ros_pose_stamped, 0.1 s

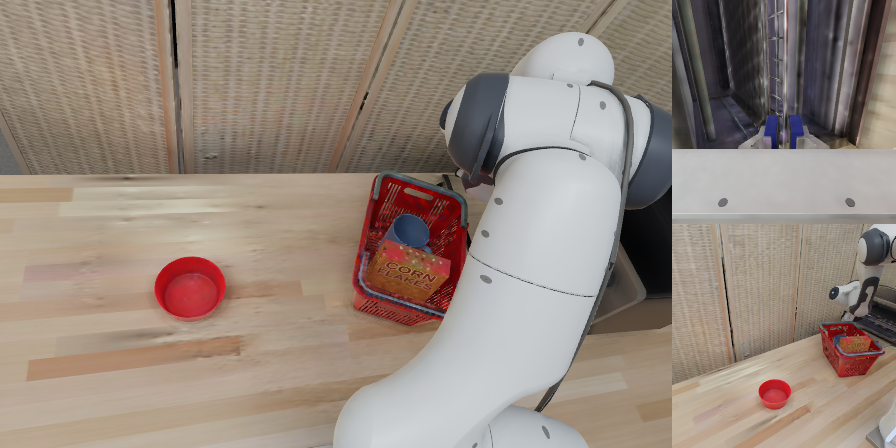R 553 -474 128, -2 -87 -50, 1 50 -87, 9. Camera -16 245 806, 51 -29 -81, -17 -96 24
pose: {position: {x: 0.5529, y: -0.4738, z: 0.1283}, orientation: {x: -0.008, y: -0.866, z: 0.500, w: 0.007}}
gripper: {position: 0.0086}

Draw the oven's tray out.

pose: {position: {x: 0.5535, y: -0.4501, z: 0.1293}, orientation: {x: -0.008, y: -0.866, z: 0.500, w: 0.007}}
gripper: {position: 0.0000}
